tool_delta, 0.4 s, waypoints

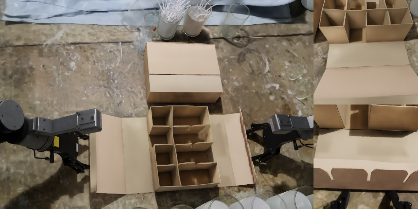R 424 841 298, -58 81 -5, -10 -1 99, 70. L -40 822 246, 58 81 6, 11 0 -99, 70. Camera 859, 16 89 43, 99 -17 0

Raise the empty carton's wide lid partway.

R506496501500499500501 L518500493501500500499
